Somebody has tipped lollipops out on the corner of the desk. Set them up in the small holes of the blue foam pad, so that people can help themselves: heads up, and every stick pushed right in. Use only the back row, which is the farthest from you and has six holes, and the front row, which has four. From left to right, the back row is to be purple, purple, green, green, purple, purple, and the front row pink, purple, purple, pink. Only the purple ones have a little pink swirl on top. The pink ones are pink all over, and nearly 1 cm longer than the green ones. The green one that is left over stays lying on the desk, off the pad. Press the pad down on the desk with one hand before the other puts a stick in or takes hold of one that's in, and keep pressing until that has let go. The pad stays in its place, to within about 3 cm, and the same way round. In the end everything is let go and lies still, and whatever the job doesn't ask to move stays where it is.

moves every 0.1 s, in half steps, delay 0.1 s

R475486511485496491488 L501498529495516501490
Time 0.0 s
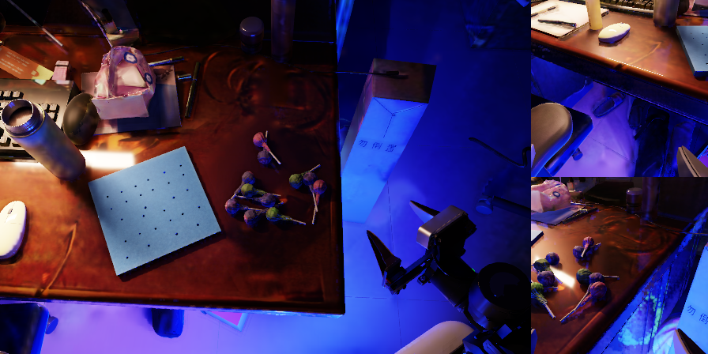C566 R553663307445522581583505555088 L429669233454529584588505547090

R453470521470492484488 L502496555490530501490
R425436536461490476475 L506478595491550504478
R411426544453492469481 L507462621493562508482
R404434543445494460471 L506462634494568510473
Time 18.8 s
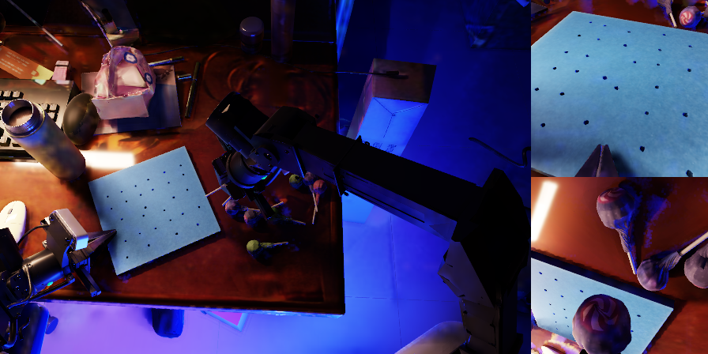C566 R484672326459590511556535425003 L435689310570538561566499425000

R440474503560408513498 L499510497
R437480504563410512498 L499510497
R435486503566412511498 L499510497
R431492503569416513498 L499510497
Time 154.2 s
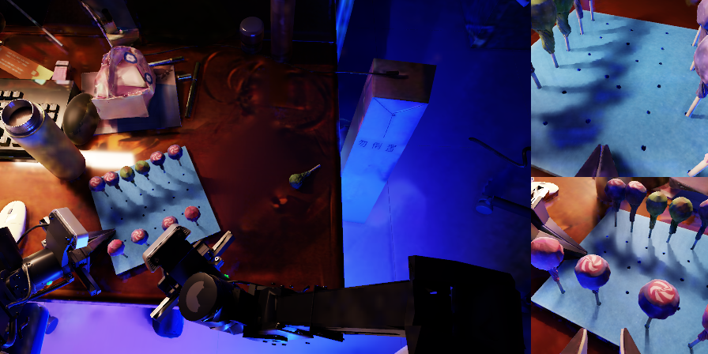C566 R462674299432543559566500575023 L434689310568540561567499426000

R564444513499502497508 L500444472502502497508
R549452511500500500508 L504436463506504494520
R529472506501500498505 L509438461510506492514
R519492500 L513446466510508492510
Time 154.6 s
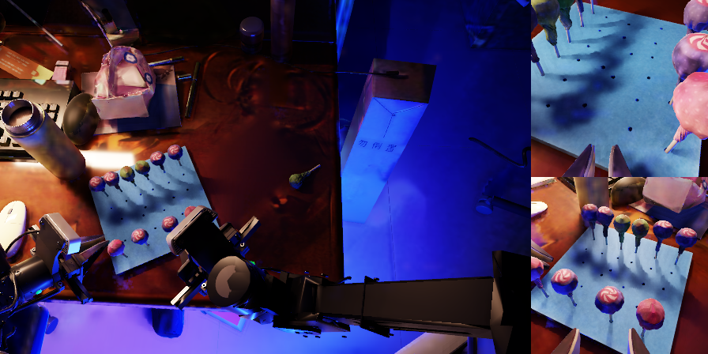C566 R472664301432542561567500574033 L432685305565545561569497428016

R514492499 L514450473511508490500
R511490502 L515452479511508490500
R506496501 L514456488511508490500
R504500500 L515458490513508489510
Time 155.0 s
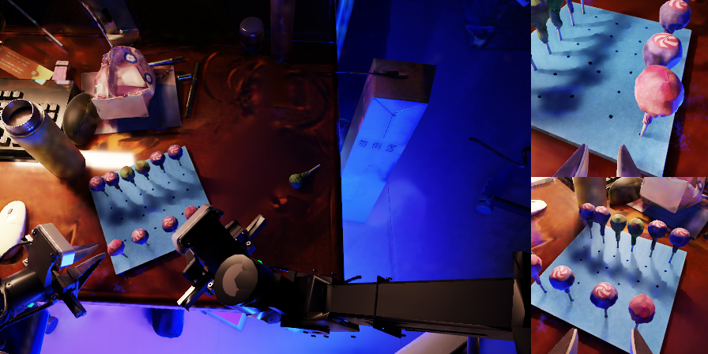C566 R474662301433542561567500574034 L432683300565546560569497427020

L515458490513506489510
L514454488513506489506
L513450489513506489500
L514452488513506489500
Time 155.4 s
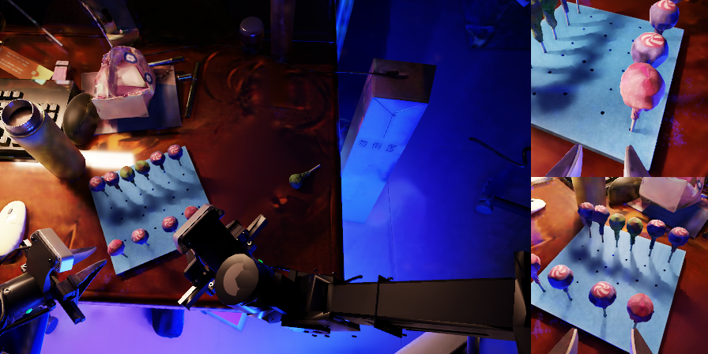C566 R474663301433543561567499574034 L433682298565546560569497427028

L515456490512508488500
L515460498512508488500
L515462502513508489500
L514462504513506489500
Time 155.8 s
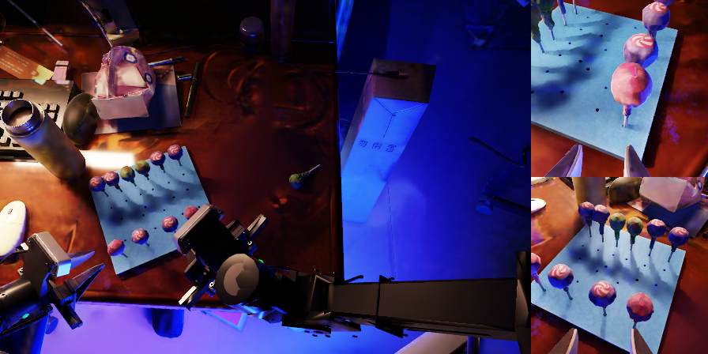C566 R474663301433543560567499575034 L433681296565547560569497427028

L514462504513506489500
L514462504513506489500
L512468503512506488500
L508478502508504491500
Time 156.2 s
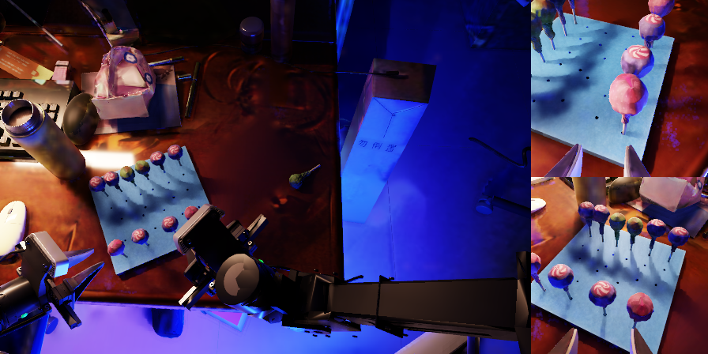C566 R474663301433543560567499575034 L433678296567543560568498426028

L504488500505502496500
L503494499
hold
hold
